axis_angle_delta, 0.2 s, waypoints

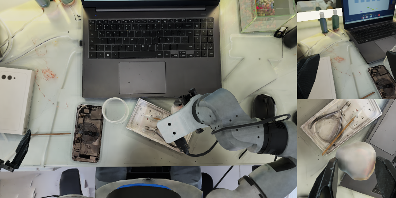R 198 -78 123, 1 27 -96, 86 49 15, 40. L 166 283 188, 89 -37 -28, -37 -93 4, 82. Camera 161 6 862, 9 -1 -100, 0 -100 1

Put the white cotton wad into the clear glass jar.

right position: 0.0 2.8 0.4; rotation: -0.05 0.30 0.95 1.6; gripper: 0.0
left position: 0.0 0.0 0.0
